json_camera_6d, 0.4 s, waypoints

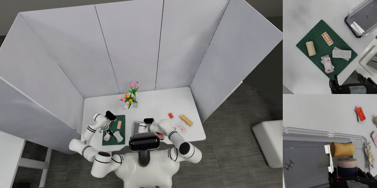R 167 380 1424, 49 37 79, 87 -16 -46, 59. L -274 326 1267, 2 51 86, 76 55 -35, 61. Camera 1469, -2 -50 -86
{"right": {"position": [0.167, 0.380, 1.424], "rotation": [0.045, -0.916, 0.398, 0.872, -0.159, -0.463], "gripper": 0.059}, "left": {"position": [-0.274, 0.326, 1.267], "rotation": [0.651, -0.662, 0.372, 0.759, 0.552, -0.346], "gripper": 0.061}}

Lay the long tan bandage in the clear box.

{"right": {"position": [0.162, 0.375, 1.416], "rotation": [0.045, -0.920, 0.389, 0.877, -0.150, -0.457], "gripper": 0.059}, "left": {"position": [-0.274, 0.326, 1.267], "rotation": [0.651, -0.662, 0.372, 0.759, 0.552, -0.346], "gripper": 0.061}}
